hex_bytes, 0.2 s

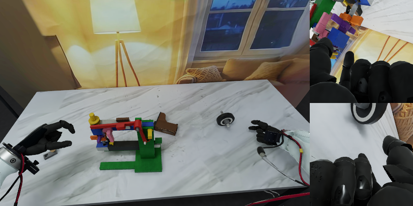R 454 644 495, -45 0 89, -29 -94 -15, 38, tips 8 -120 206, 23 -156 204, -1 -111 118, 8 -116 107, 22 -114 97. L -298 483 331, 96 27 8, -7 -6 100, 30, tips -15 137 198, -4 164 191, -10 125 107, -2 127 93, 8 125 80. Camera 704, -1 70 72, 100 2 0

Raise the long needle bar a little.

91384E87C9298B86F08FD800800800800800800800800800800800800800800800800800800800800800A67800800800800800800800800800800800800800800800
